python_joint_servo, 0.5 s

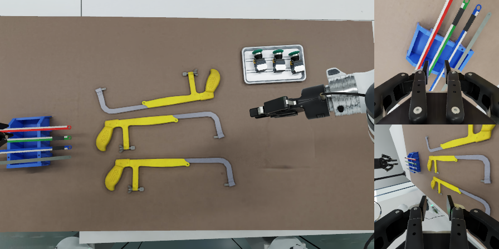R joints 3 -2 -4 -118 56 99 -20, 505 -210 268, -11 83 -55, -3 -56 -83, 36. L joints -2 -13 3 -126 2 111 68, 467 490 198, -6 1 -100, -88 -48 4, 28. Camera 421 -15 889, 9 -2 -100, -1 -100 2
right.servo_j([0.047, -0.041, -0.069, -2.060, 0.983, 1.722, -0.351])
right.gripper.move(0.036)
left.servo_j([-0.031, -0.220, 0.056, -2.207, 0.027, 1.946, 1.183])
left.gripper.move(0.028)

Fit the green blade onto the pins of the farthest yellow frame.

right.servo_j([0.085, 0.080, -0.031, -2.153, 1.310, 1.737, -0.614])
left.servo_j([-0.045, -0.261, 0.113, -2.350, 0.039, 2.091, 1.502])
